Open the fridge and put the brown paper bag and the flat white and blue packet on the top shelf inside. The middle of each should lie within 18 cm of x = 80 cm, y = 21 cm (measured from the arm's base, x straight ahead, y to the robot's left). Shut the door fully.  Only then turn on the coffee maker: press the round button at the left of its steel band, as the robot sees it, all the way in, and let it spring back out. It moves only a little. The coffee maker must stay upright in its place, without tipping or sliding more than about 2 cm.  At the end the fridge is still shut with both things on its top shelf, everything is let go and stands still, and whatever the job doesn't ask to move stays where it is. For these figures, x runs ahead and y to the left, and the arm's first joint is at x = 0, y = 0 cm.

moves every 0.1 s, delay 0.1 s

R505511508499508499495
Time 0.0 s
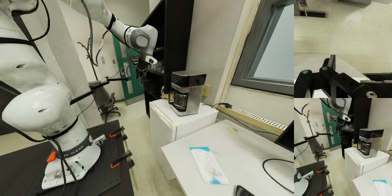C526 R479544410465592515461471587088e416449324

R510523516499516498495
R513533523498523497492
R513539527498526497500
R512540529498527497493
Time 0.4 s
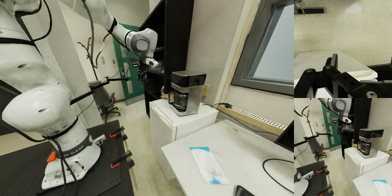C526 R483551414471594519476474593078e418449326

R512539530498528497500
R513538530498528497491
R513537529499529497495
R514537529499529497491
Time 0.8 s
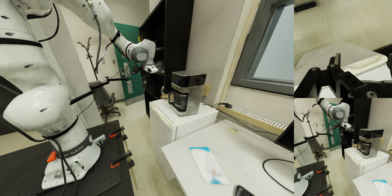C526 R488563422481595524501476597069e423451331

R514538528498528497500
R514538527498528497493
R515539527497528496500
R516539527497528496492
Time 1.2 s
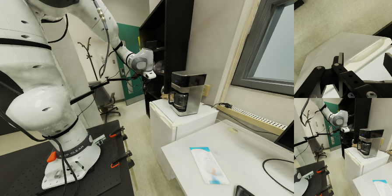C526 R491572429490596526524477594062e428453336

R516539528497527496495
R517538529498527496492
R520538530498528496495
R522538530498528496492
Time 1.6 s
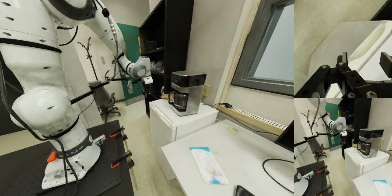C526 R495584436501597525548478585053e433457344

R523539531498528496495
R523539532498528496492
R523539532498528496500
R522537531498526495492
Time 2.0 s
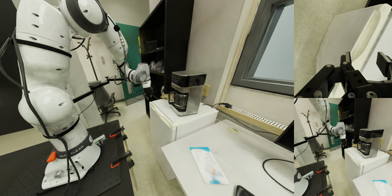C526 R499595443511597520569478569043e437464355

R521533528498523495500
R519528525498520496500
R516518519499513497500
R515514516499511497500
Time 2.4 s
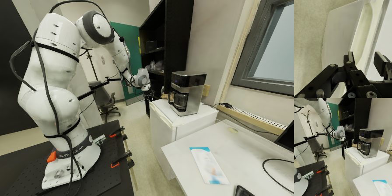C526 R503606450518597515583477551037e437472367

R514511512499510497500
R513510511499509497500
R510510510498508497500
R508510509498507498500
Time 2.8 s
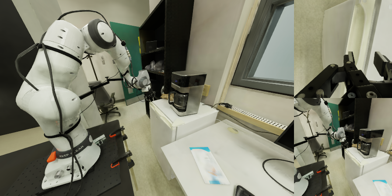C526 R506608453521597514586475544037e437476371

R508509508498507498500
R507509508498507498500
R508508507498507498500
R506506505498505499500
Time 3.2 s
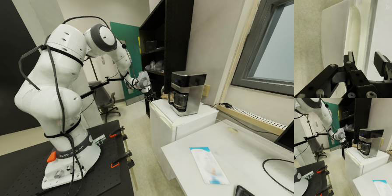C526 R507611455523597512589474538037e436479374

R505503504498503499500
R504501502498502500500
R504500501
R503500501
